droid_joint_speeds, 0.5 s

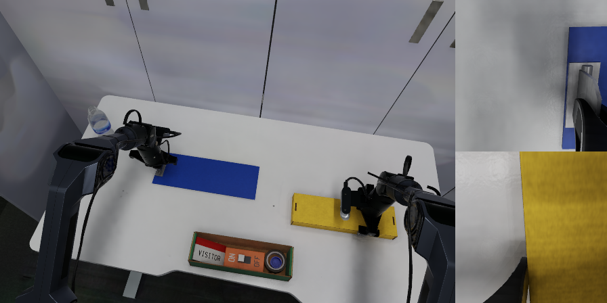R joints -5 145 -89 1 36 -96, 426 -337 25, 1 0 -100, 100 2 1, 91. L joints -1 148 -99 2 38 -3, 475 300 26, 9 0 -100, 2 -100 0, 3. Camera 17 -16 958, 51 10 -85, 19 -98 0

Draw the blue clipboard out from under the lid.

[0.21, -0.01, 0.00, -0.02, 0.00, 0.23, 0.22, 0.00, 0.00, 0.00, 0.00, 0.00, 0.00, 1.00]
